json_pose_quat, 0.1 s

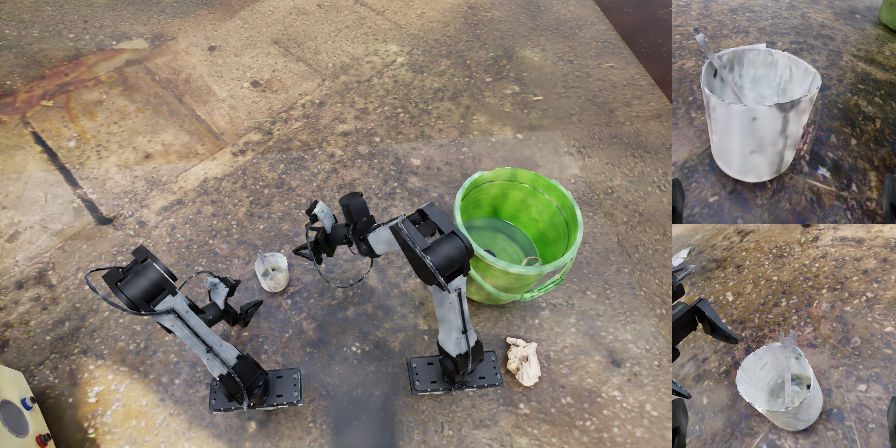R 361 102 229, 19 89 -41, 90 -33 -29, 97. L 268 275 114, 60 -72 -36, -71 -68 17, 98. Camera -161 39 1161, 51 -2 -86, -8 -100 -2
{"right": {"position": [0.361, 0.102, 0.229], "rotation": [0.403, -0.731, -0.415, -0.361], "gripper": 0.097}, "left": {"position": [0.268, 0.275, 0.114], "rotation": [0.287, 0.776, -0.277, 0.488], "gripper": 0.098}}

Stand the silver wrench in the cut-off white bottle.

{"right": {"rotation": [0.403, -0.731, -0.414, -0.362], "gripper": 0.098}, "left": {"position": [0.285, 0.287, 0.136], "rotation": [0.245, 0.743, -0.312, 0.539]}}
